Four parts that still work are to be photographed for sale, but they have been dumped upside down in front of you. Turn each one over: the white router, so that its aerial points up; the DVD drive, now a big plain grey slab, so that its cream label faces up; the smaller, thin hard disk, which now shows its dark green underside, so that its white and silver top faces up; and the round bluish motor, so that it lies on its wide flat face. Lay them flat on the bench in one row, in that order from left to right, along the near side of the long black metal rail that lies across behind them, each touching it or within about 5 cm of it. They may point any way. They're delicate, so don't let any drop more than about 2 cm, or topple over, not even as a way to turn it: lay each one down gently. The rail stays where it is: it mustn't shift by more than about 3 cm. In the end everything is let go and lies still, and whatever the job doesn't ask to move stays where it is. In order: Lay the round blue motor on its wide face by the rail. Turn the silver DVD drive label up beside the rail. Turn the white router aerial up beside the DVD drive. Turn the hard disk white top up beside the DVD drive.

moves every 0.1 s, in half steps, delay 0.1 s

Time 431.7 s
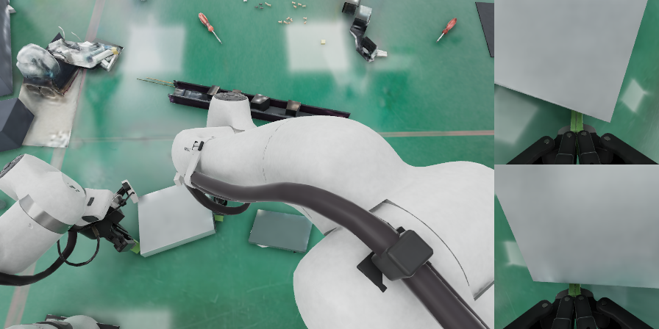C565 R480710307488587453504548588000e535575260 L430710288546585474558449436000e405549256

R491500493 L505496503
R491498493 L505496503
R491498493 L505496503
R491498493 L505496503
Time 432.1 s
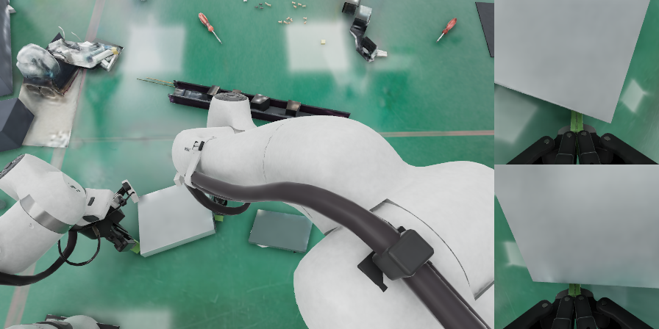C565 R480710307488587453504548588000e535575260 L430710288546585474558449436000e406549257

R491498493 L505496503
R491498493 L505496503
R491498493 L505496503
R487498492 L511496506
R482498491 L517496507
R479496485 L521494507
R477492481 L525490504
R478486479 L527482502
R478478477 L528474500
R478460477 L528456500
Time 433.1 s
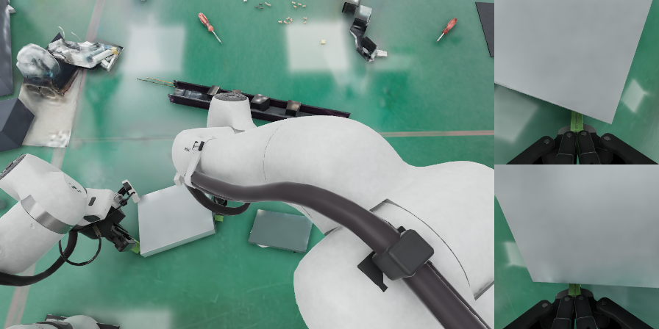C565 R480710307488587453504548588000e535575260 L430711289545585475559450437000e406549256

R478442477 L528438500
R477426483 L526422508501502494500
R474412490 L521408515503502491500
R470404493 L518402521502500489500
